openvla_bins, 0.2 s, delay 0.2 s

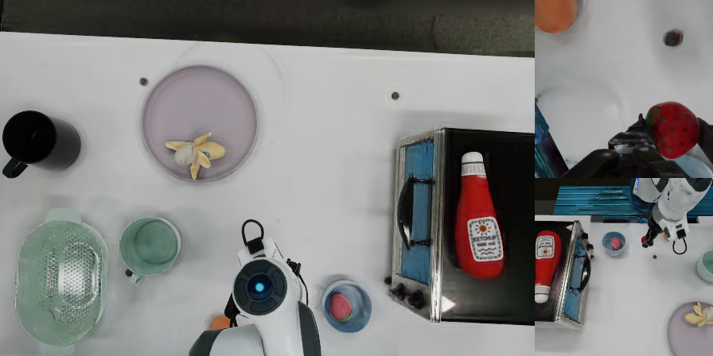R 40 250 943, 12 26 96, 36 -91 20, 36. Camera 1054, 4 -5 -100

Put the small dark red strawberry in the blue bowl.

170 139 128 127 128 111 0
